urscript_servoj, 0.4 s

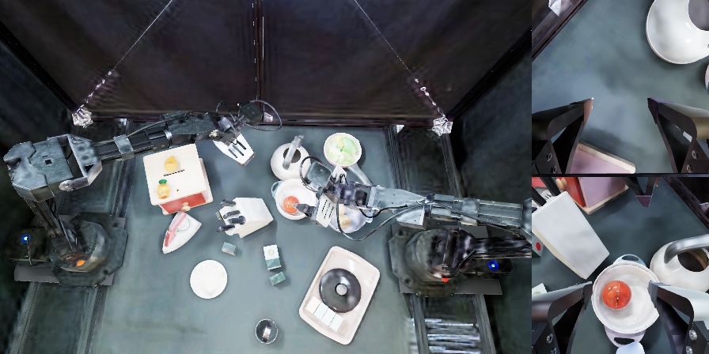R joints -21 -16 49 -11 9 12, 138 -111 132, 29 67 -68, 92 -39 1, 60. L joints 34 19 3 3 50 -14, 277 59 92, 20 -24 -95, -71 -71 3, 60. Camera -140 -26 922, 38 1 -93, 3 -100 0
servoj([-0.3736, -0.2814, 0.8624, -0.1839, 0.1584, 0.2116]) # right
rq_move(0) # right
servoj([0.5889, 0.3304, 0.0454, 0.0491, 0.8743, -0.2513]) # left
rq_move(0) # left

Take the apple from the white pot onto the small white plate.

servoj([-0.4352, -0.2556, 0.8256, 0.3189, 0.2376, -0.4534]) # right
servoj([0.5636, 0.2368, 0.1351, 0.0683, 0.8809, -0.3059]) # left
